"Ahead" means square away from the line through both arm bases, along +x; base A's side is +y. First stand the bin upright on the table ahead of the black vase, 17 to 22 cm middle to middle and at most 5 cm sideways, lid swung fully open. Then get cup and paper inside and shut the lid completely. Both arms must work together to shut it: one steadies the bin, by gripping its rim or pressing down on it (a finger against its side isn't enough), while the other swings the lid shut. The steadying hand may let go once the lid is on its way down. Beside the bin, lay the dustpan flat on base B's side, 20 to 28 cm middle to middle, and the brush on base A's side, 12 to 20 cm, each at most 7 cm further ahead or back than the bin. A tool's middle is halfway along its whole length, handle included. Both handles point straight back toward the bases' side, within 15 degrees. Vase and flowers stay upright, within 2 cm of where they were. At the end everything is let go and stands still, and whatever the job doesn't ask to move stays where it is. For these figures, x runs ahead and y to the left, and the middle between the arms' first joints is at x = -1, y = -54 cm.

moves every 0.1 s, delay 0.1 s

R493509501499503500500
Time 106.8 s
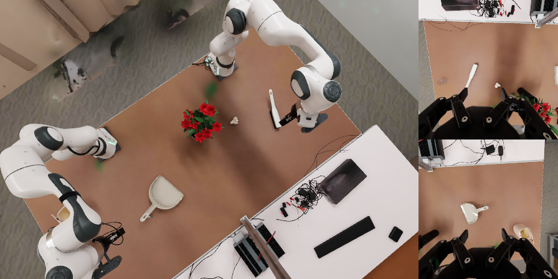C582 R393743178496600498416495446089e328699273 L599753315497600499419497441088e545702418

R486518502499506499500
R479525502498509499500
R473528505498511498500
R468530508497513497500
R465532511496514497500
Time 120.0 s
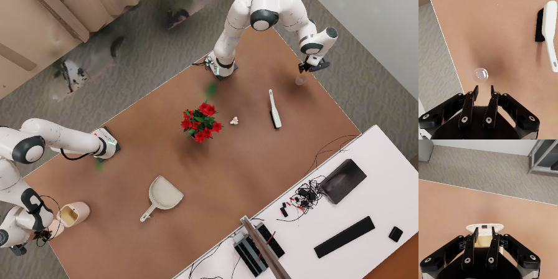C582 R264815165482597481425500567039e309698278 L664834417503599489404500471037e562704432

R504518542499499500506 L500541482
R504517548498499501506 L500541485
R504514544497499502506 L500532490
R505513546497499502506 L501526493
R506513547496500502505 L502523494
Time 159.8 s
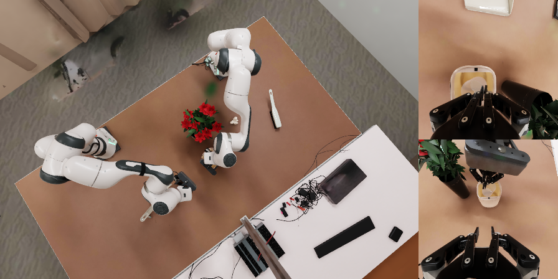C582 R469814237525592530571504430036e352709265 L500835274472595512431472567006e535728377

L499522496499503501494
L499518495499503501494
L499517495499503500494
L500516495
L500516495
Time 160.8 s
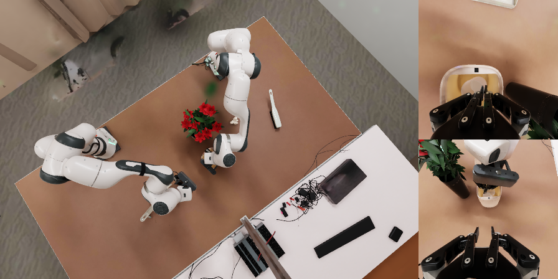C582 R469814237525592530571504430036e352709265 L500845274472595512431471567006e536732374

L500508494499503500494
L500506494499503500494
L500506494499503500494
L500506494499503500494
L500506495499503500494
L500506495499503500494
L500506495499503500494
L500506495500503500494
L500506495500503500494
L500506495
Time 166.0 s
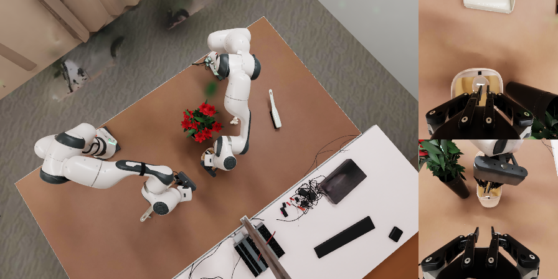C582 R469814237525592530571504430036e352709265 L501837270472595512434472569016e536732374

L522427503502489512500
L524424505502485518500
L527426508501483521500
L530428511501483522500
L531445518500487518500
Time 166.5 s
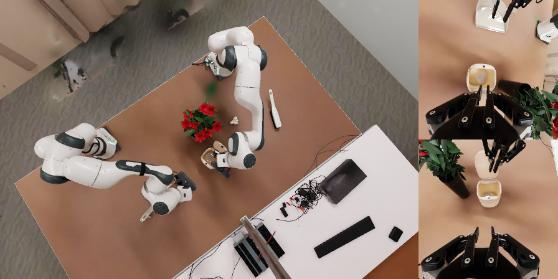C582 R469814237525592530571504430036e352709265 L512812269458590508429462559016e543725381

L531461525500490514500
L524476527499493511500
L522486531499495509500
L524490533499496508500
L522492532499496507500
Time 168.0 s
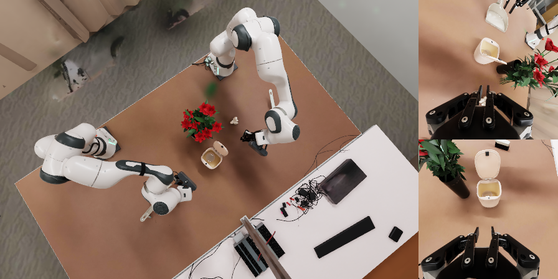C582 R469814237525592530571504430036e352709265 L550806297445584503428451549016e552710403

L506517540496497491500
L504518540497498490505
L505519540497498489505
L505519540498498488512
L505520540497499487508
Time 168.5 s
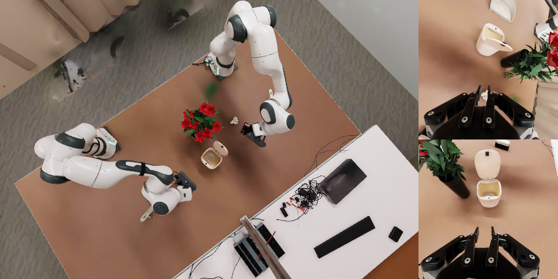C582 R469814237525592530571504430036e352709265 L553814308453588501423459548022e547705411

L504520540497499487514
L502519540497499487508
L500519540498499487517
L499518540498499487510
L499518539498499487520
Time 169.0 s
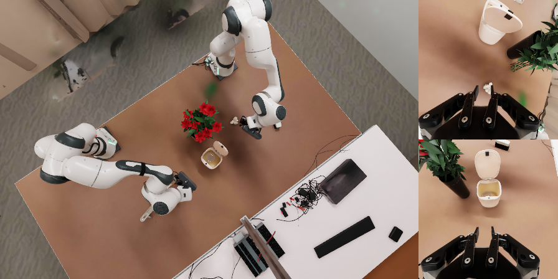C582 R469814237525592530571504430036e352709265 L554823320465594500418469549041e541701418

L499518539498498487511
L498516537498497487534
L498513534498497488525
L498510529497497490525
L499506525497497491515
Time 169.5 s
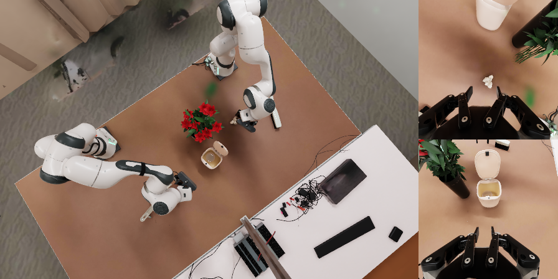C582 R469814237525592530571504430036e352709265 L553832332478598500416481550079e536699424

L501504521498497492500
L501502518498497493500
L501500516498497494500
L501500514498497494500
L501500514498496494500
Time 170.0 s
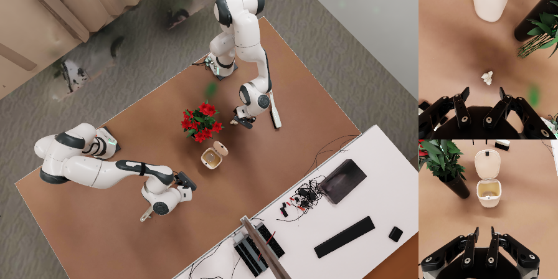C582 R469814237525592530571504430036e352709265 L553835336483598500415485551082e533699426

L500500514498496494500
L500498512498497495500
L500496510498497496500
L501494508497497497500
L502494507497497497500
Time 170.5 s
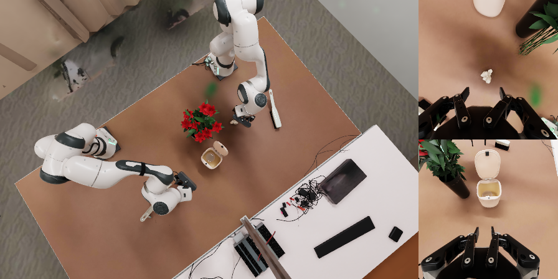C582 R469814237525592530571504430036e352709265 L552837338485599500415487551082e532698427

L502494506497497497500
L501494506498497497500
L501494506498497497500
L501494506498497497500
L501494506498497497500
L501494506498497497500
L501494506498497497500
L501494506498497498500
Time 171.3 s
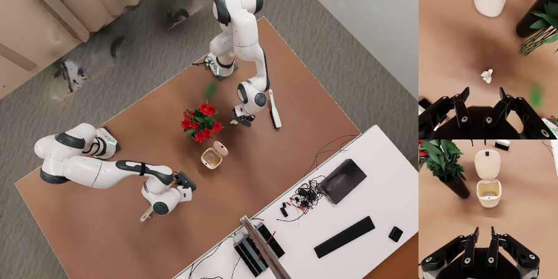C582 R469814237525592530571504430036e352709265 L553837339486599500414488550082e532698428

L501495505498498498500
L502497503
L501499501
hold
hold
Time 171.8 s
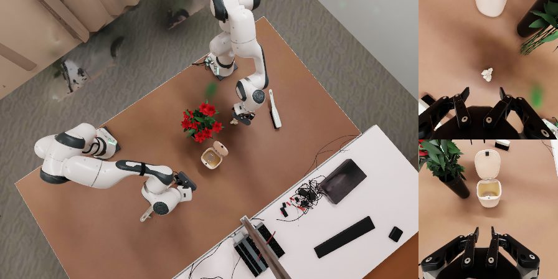C582 R469814237525592530571504430036e352709265 L553835340489599498413492549082e529698431

hold
hold
L499508497499506501500
L497515496498514501500
L495522495497521501500
L494528493497524501500
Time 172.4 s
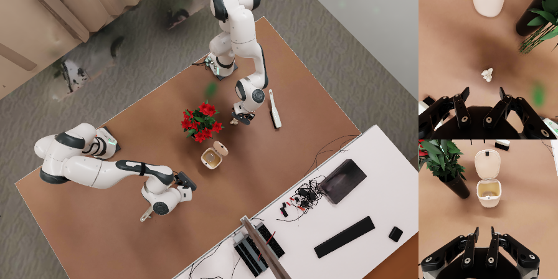C582 R469814237525592530571504430036e352709265 L553836340490599497416493555082e530698431

L493534491497525502500
L492538490497526502500
L493543490498521503500
L493547491499515503500
L494548493500509503500
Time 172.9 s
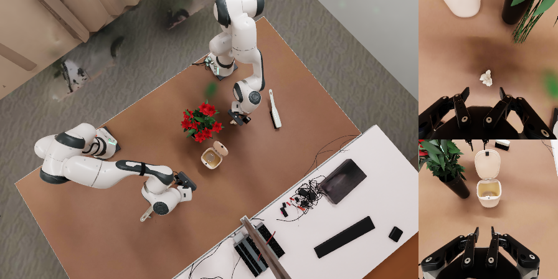C582 R469814237525592530571504430036e352709265 L550845338489599495435497576082e534699424

L494545494501505502500
L496537495501504502500
L496531494501503502500
L497526494
L498523493
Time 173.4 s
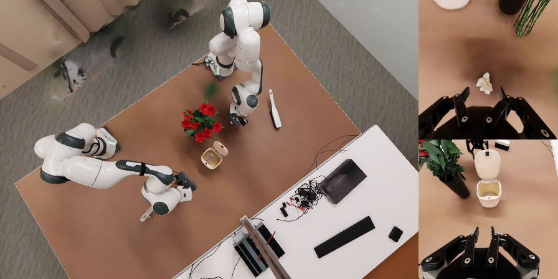C582 R469814237525592530571504430036e352709265 L548858338488599495439497579082e540703414

L498521493
L499519492
L499518492
L498518492
L498519491
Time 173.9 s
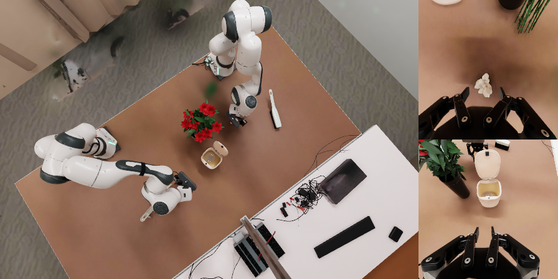C582 R469814237525592530571504430036e352709265 L548861339489599495440497580082e542704411

L498519491
L498517491
L499514491
L499512491
L499510492
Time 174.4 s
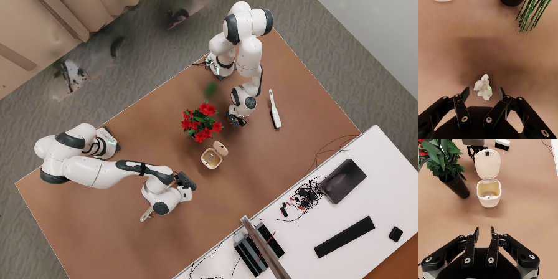C582 R469814237525592530571504430036e352709265 L548863339488599495440497580082e543705408

L499510492
L499510492
L499510492
L499510492
L499510492
L499510493
L499508495
L500505497
hold
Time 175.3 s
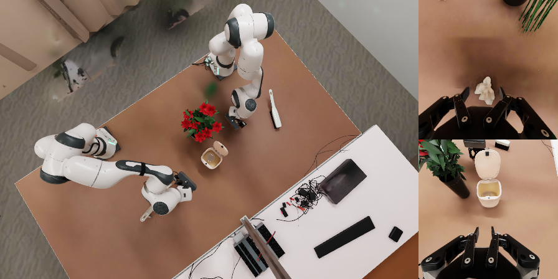C582 R469814237525592530571504430036e352709265 L547866336487599496440496580082e545707405

hold
L501497501
L501496502
L501497502
L501497502
L501497502
L501497502
L501497502
L501497502
L501497502500500500460
L501497503500500500460
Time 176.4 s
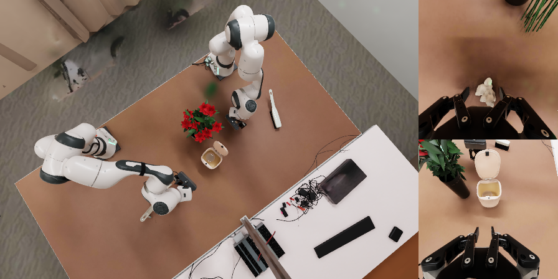C582 R469814237525592530571504430036e352709265 L547867336487599496440495580080e546708404

L501497503500500500460
L501497503500500500460
L501497503500500500460
L500497503500500500460
L500497503500500500460
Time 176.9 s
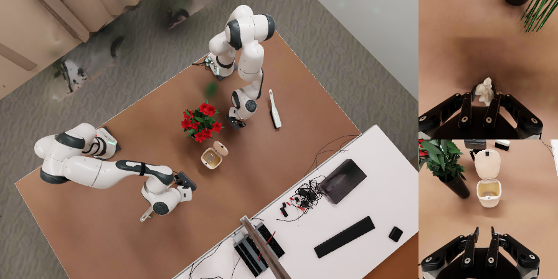C582 R469814237525592530571504430036e352709265 L547867336487599496440495580046e546708404

L500497503500500500460
L500497503
L500497503
L500497503
L500497503
L500497503
L499498503
L499499502
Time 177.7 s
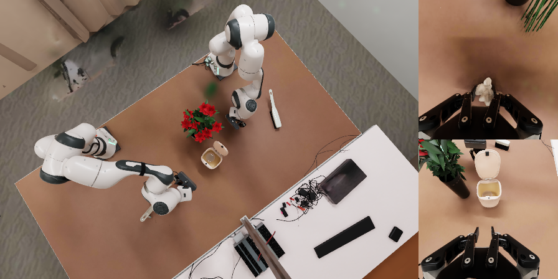C582 R469814237525592530571504430036e352709265 L548866336487599495440496580046e546707405

L498500502
L498500501
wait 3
L500488501
L502477501
L504466501
L505459501501500501490
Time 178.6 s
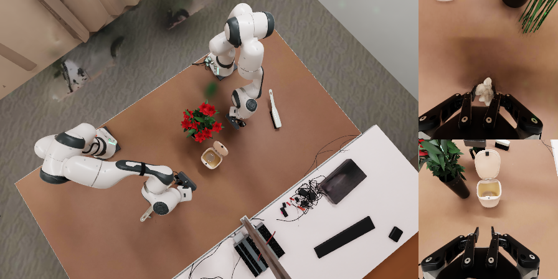C582 R469814237525592530571504430036e352709265 L548863336487599496440495580046e544706407

L504457501
L503457501
L502458500500500503490
L501460499499500503490
L501460495499500504490
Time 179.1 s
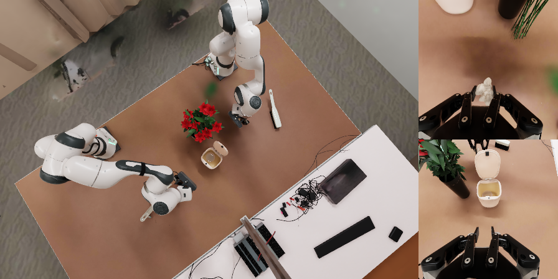C582 R469814237525592530571504430036e352709265 L551849338487599498440494580046e537701419

L501461490499500504490
L501460486499500504490
L501460483499500505490
L502456468500499506490
L502452453501498508490
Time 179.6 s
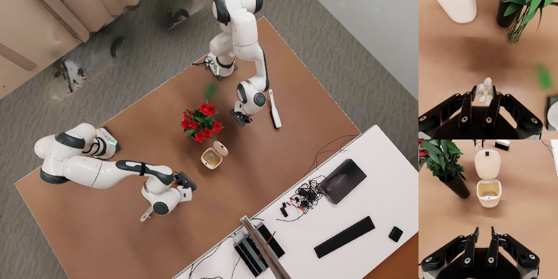C582 R469814237525592530571504430036e352709265 L552835337487599499440493579046e532698428

L502459442501497508490
L502470437501496508490
L501485436502496508490
L501500449503497507490
L501505448504498507490
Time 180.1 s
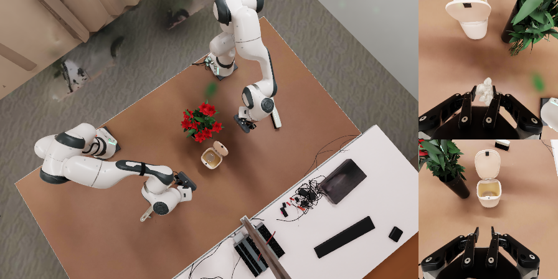C582 R469814237525592530571504430036e352709265 L553819322482598498438490578046e533699426

L502506445504498506490
L503502439504498505490
L502503448504499504490
L502503450504499504490
L502504451504499503490
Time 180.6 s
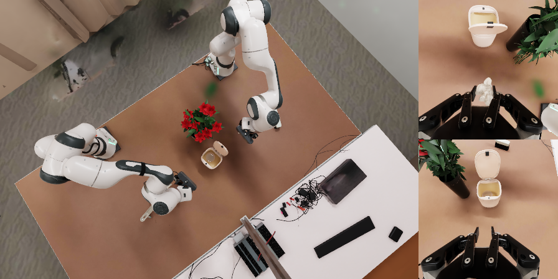C582 R469814237525592530571504430036e352709265 L553816309477597500436485576046e541702415

L502503449504499503490
L502503447504498503490
L502504445505498502490
L503506445505498502490
L504507444505499502490
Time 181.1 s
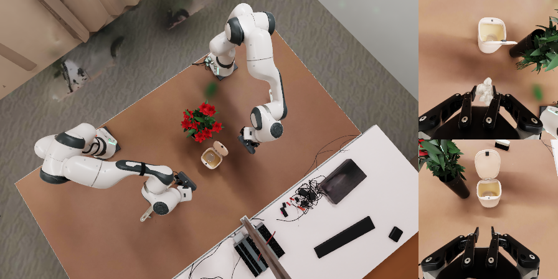C582 R469814237525592530571504430036e352709265 L554813296475597503435481574046e547708405

L505508444505499502490
L505508445505498501490
L505509445505498501490
L504510445505498501490
L504510445505498501490
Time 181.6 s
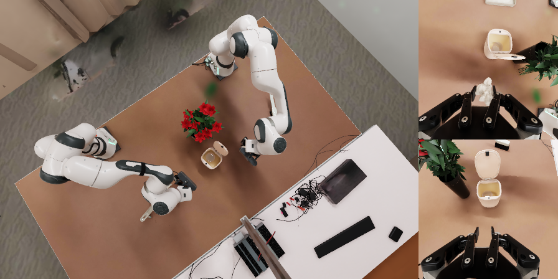C582 R469814237525592530571504430036e352709265 L554809282473596506434477572046e551717393

L496513443502498500490
L489516441500498499490
L482518441498498499490
L485519455
L479521462497498498490
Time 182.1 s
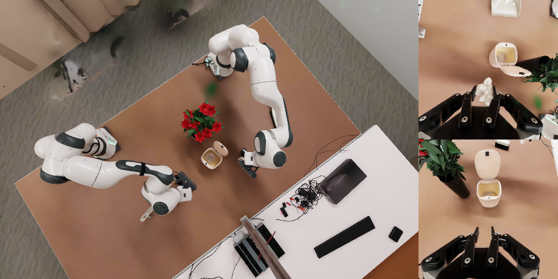C582 R469814237525592530571504430036e352709265 L550807266472596505433477571046e552728381

L474523466495498497490
L468523466492498497490
L474522472493498497490
L470525477493498497490
L467526480493498497490
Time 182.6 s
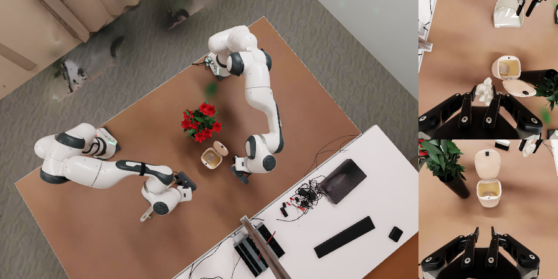C582 R469814237525592530571504430036e352709265 L538809255473596496432484571046e548731377

L462526481493498497490
L457525490496499497490
L455524499499499497490
L463522504501499497490
L466522513504499498490
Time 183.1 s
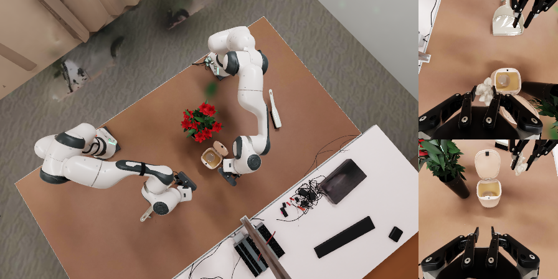C582 R469814237525592530571504430036e352709265 L523813251473596491431488572046e544730377

L469523520507500498490
L478521517507500498490
L479522520509500499490
L480521521509500499490
L481520521509500499490
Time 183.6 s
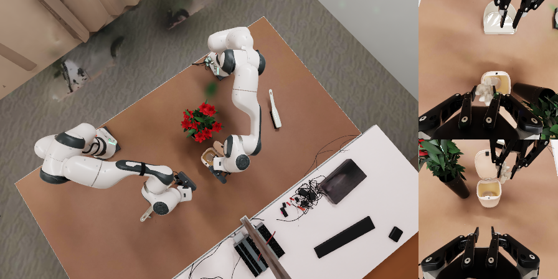C582 R469814237525592530571504430036e352709265 L512816257473596498432482571046e540729377

L485518515507500499490
L487517513507500499490
L488517512506500499490
L489517511506500500490
L489517509505500500490
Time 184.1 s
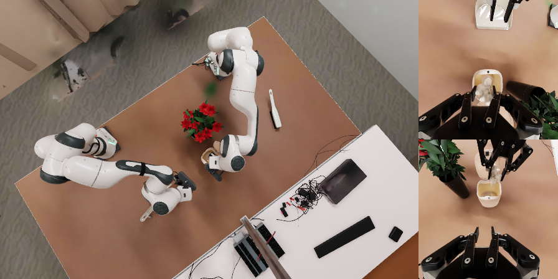C582 R469814237525592530571504430036e352709265 L507818264472596506433477570046e539729377

L490517508505500500490
L490517507505500500490
L489516506504499500490
L489517506504499500490
L490516504504499500490
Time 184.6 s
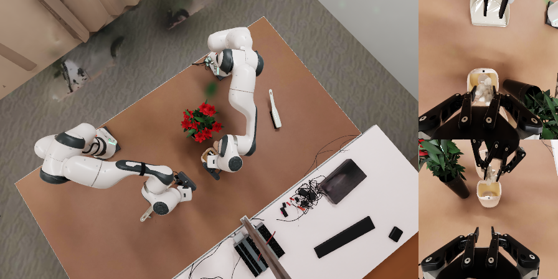C582 R469814237525592530571504430036e352709265 L504819266472596509433474570046e539729377

L492516503503499500490
L494515501
L496515500
L496515499
L496515499
L496514499
L496514499
L496514499
L496514499
L496514499
L496514499
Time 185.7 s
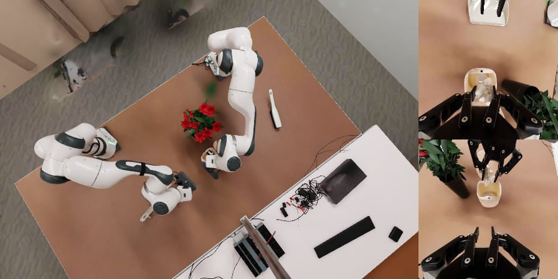C582 R469814237525592530571504430036e352709265 L503819268472596511433473569046e538729377

L497512497
L498509496
L500506495
L500504495
L500503494
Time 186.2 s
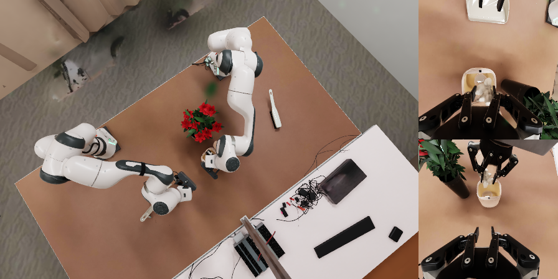C582 R469814237525592530571504430036e352709265 L502822269473595512433472569046e538730376

L500503494
L500503494
L500503494
L500503494
L500503494
L499502494
L498501495
L498500496
L499499497
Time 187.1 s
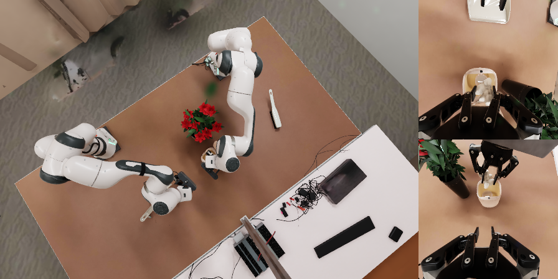C582 R469814237525592530571504430036e352709265 L503823268473596512433472569046e538730376

L499499498
L500499498
L499499498
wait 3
L500512502
L501524505
L501533507
L501536510
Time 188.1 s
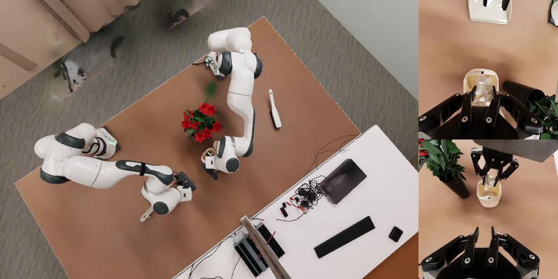C582 R469814237525592530571504430036e352709265 L502826267472595511432472568046e538731375

L501530511
L501523511
L502517511
L502513510
L502509510
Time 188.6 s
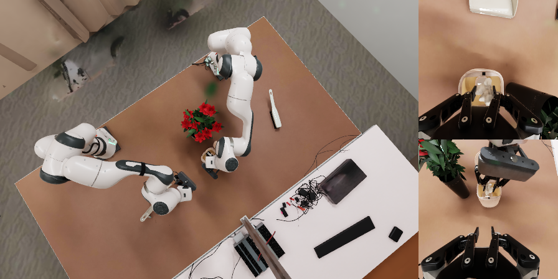C582 R469814237525592530571504430036e352709265 L502836268472595511431472567046e538734373

L502508509
L502509509
L502510509500503500490
L502511509500503500490
L502510508499503500490
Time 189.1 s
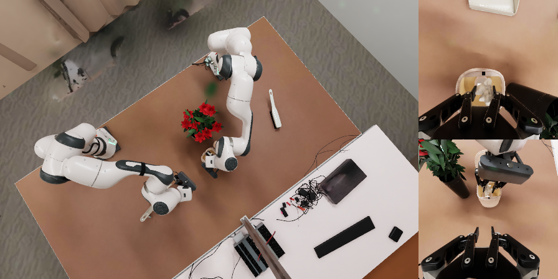C582 R469814237525592530571504430036e352709265 L502839269472595512431471567046e538734373

L502507507
L502504508
L503502508
L503501508
L503501508
